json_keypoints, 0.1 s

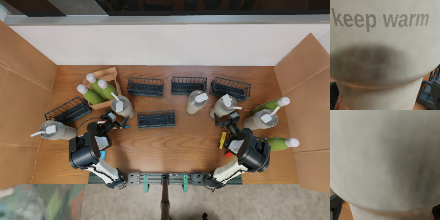R 385 -342 104, 90 42 -6, 42 -91 0, 91. L 383 260 100, 73 -67 -8, -68 -74 2, 91. Camera 149 2 981, 27 0 -96, 0 -100 0
{"right": {"points": [276.6, -392.6, 111.6, 361.7, -291.8, 104.0, 408.5, -392.2, 104.3]}, "left": {"points": [294.7, 340.7, 109.9, 345.3, 219.0, 101.2, 420.2, 300.6, 99.2]}}

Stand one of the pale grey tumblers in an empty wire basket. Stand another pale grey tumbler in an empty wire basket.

{"right": {"points": [280.2, -392.2, 110.7, 367.6, -293.3, 103.0, 412.2, -394.8, 103.2]}, "left": {"points": [305.3, 336.7, 110.9, 357.2, 215.5, 102.4, 431.2, 298.0, 101.1]}}
